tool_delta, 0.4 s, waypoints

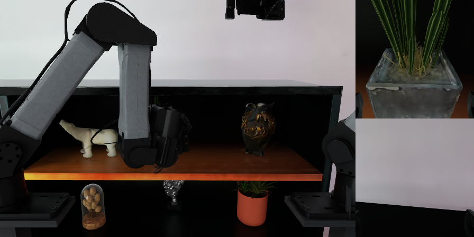R 180 -117 725, -12 22 97, 99 1 12, 98. L -49 215 713, -11 7 99, 99 -5 12, 98. Camera 494, 0 22 98, 100 0 0

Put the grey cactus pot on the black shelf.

R500500500500500500500 L481504515497497507501
